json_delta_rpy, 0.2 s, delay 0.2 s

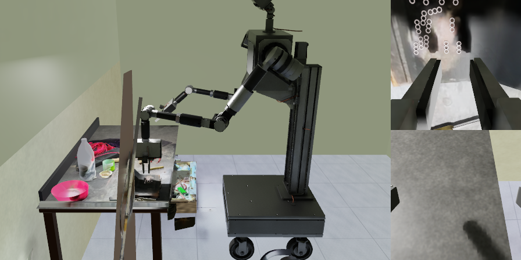R 716 -412 73, 74 0 -67, 0 -100 0, 82. L 694 359 52, 3 -1 -100, 100 4 3, 19. Base. Camera 441 2038 881, 1 -94 -34, -100 -1 0

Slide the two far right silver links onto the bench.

{"left": {"position": {"x": 0.6, "y": -0.2, "z": -2.8}, "grip": 0.22}}
